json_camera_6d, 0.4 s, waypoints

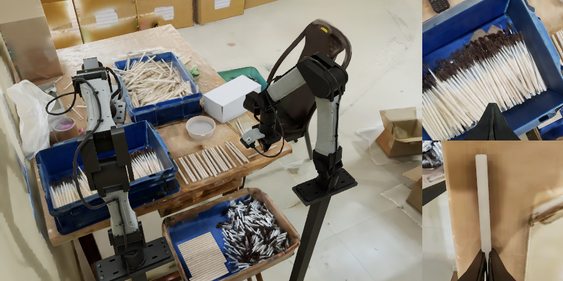R 206 31 1413, 3 75 66, -50 -56 66, 5. L -292 -44 1112, 0 41 91, 100 0 -1, 0. Camera 981, 0 -74 -67
{"right": {"position": [0.206, 0.031, 1.413], "rotation": [-0.867, 0.347, -0.359, -0.498, -0.565, 0.658], "gripper": 0.005}, "left": {"position": [-0.292, -0.044, 1.112], "rotation": [0.006, -0.911, 0.411, 1.000, 0.003, -0.006], "gripper": 0.000}}

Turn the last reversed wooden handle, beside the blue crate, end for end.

{"right": {"position": [0.202, 0.021, 1.410], "rotation": [-0.867, 0.341, -0.363, -0.498, -0.595, 0.630], "gripper": 0.000}, "left": {"position": [-0.292, -0.044, 1.112], "rotation": [0.004, -0.911, 0.412, 1.000, 0.002, -0.006], "gripper": 0.000}}
